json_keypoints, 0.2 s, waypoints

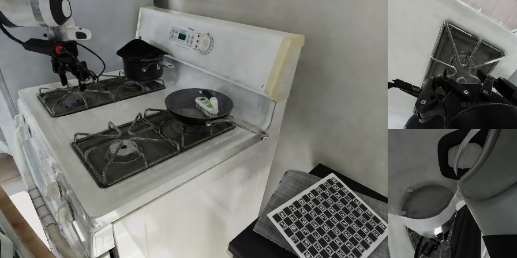R 435 401 43, -2 -1 -100, -23 97 -1, 88. Camera 62 -462 403, 66 53 -53, 64 -77 4
{"arm": {"points": [436.9, 402.9, 163.3, 447.2, 348.6, 43.9, 422.7, 453.8, 42.8]}}

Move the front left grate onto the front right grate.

{"arm": {"points": [439.1, 403.7, 150.9, 451.1, 351.4, 30.7, 426.8, 456.6, 31.1]}}
